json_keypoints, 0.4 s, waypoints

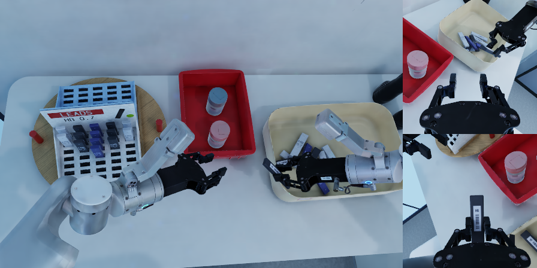R 475 -45 173, 12 77 -63, 85 -41 -34, 19. L 480 111 216, 37 -83 -42, -78 -52 34, 35. Camera 300 203 868, 35 -10 -93, -3 -99 10
{"right": {"points": [461.0, -137.4, 248.0, 458.6, -37.2, 179.2, 491.8, -53.0, 166.0]}, "left": {"points": [435.6, 210.4, 266.0, 458.2, 96.5, 224.9, 501.3, 125.2, 206.1]}}

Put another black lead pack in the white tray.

{"right": {"points": [472.3, -120.3, 241.0, 460.1, -16.3, 180.9, 484.1, -21.7, 172.3]}, "left": {"points": [455.2, 199.1, 248.8, 454.1, 78.6, 223.2, 503.8, 95.2, 203.8]}}
